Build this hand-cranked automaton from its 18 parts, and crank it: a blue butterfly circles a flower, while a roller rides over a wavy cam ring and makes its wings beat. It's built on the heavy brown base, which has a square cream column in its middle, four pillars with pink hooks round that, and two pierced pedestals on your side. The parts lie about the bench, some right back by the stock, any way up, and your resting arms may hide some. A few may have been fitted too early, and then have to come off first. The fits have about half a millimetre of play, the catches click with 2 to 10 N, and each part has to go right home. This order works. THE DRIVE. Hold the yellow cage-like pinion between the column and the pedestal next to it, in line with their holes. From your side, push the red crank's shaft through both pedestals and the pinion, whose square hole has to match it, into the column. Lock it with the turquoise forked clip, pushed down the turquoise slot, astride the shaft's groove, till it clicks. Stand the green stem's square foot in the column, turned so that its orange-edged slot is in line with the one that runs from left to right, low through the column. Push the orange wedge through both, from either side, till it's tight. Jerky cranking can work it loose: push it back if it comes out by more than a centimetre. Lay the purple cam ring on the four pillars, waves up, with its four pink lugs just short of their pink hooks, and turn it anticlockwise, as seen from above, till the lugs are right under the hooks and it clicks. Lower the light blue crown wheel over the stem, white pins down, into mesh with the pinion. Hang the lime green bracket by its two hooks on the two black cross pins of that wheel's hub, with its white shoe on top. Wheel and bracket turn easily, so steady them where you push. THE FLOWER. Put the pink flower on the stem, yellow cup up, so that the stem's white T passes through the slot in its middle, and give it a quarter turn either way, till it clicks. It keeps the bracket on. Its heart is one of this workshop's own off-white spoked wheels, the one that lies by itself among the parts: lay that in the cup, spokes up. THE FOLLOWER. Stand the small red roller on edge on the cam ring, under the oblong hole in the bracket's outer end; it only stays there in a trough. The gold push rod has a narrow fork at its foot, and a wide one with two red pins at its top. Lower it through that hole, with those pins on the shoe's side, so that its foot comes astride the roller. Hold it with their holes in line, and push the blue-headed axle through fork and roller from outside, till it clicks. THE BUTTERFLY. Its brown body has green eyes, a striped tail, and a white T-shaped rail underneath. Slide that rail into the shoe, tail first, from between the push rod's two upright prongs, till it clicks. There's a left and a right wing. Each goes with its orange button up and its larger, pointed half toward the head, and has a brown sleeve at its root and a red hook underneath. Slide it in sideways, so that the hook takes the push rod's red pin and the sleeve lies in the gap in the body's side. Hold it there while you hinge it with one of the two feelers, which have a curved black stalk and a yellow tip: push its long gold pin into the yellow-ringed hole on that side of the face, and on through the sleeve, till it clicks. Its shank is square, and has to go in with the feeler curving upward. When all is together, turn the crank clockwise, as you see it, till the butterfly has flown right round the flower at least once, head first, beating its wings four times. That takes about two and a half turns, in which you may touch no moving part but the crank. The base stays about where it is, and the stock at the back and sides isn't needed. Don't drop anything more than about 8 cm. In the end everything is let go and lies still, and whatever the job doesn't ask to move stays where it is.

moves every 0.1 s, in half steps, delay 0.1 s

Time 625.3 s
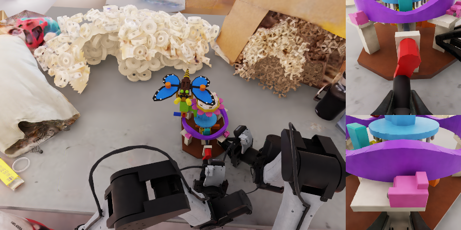C552 R540680363429523567569500573016 L526681341500526596600504499016

R493534483484498503500 L439518500494496525500
R493534483484498503500 L440508504498492523500
R495534483484498503500 L444496505501490520500
R495534483484498503500 L446486507505488515500
R493534483484498503500 L449472511508486511500
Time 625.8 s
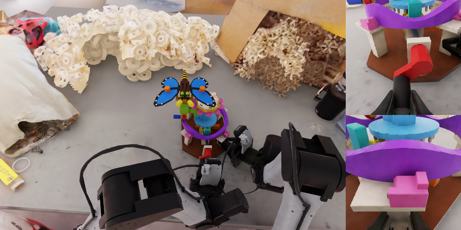C552 R540680363429523567569500573016 L524679341499526596600504500016

R493534483484498503500 L453460512511484506500
R495534483484498503500 L460450513514484502500
R495534483484498503500 L466442514519482495500
R495534483484498503500 L472434515521482490500
R493534483484498503500 L478426516524480486500
